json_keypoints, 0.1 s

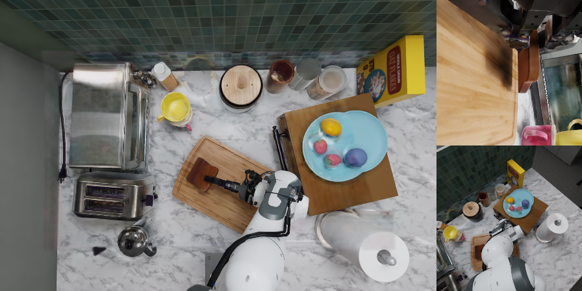R 412 89 83, 23 89 -40, 21 36 91, 15. Camera 507 31 1070, 4 2 -100, -1 -100 -2
{"arm": {"points": [384.0, -16.9, 131.9, 407.8, 83.0, 67.3, 415.3, 95.8, 99.5]}}

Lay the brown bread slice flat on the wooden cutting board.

{"arm": {"points": [385.9, -16.8, 121.6, 410.1, 82.5, 55.9, 418.0, 96.3, 90.8]}}
